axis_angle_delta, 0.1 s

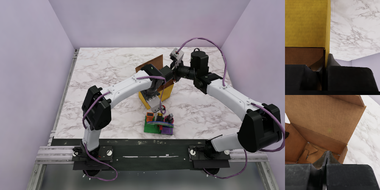R 372 -82 216, 54 75 -38, 81 -58 -1, 0. L 307 42 155, 23 14 -96, -51 86 0, 2. Camera -107 49 848, 48 -1 -88, -1 -100 0

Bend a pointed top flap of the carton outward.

right position: -0.4 -1.2 -0.6; rotation: -0.99 -0.10 0.03 0.8
left position: 0.0 0.2 -0.3; rotation: -0.29 0.64 0.71 1.3; gripper: 0.0
